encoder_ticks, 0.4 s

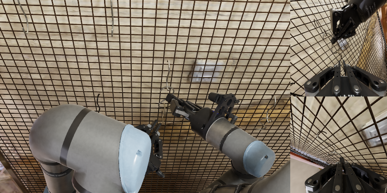R joints -55 -107 -150 55 95 44, 469 -101 1282, 70 60 -37, 25 -70 -67, 4. L joints -114 -137 -142 87 85 27, 420 -61 1204, 85 -48 -21, -52 -73 -44, 12. Camera 9 10 2234, 44 -4 -90, -2 -100 3
1425,834,340,2672,3131,2547,4,750,487,431,3039,3010,2358,12

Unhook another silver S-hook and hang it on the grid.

1425,834,340,2672,3131,2547,0,717,485,481,2992,3063,2355,17
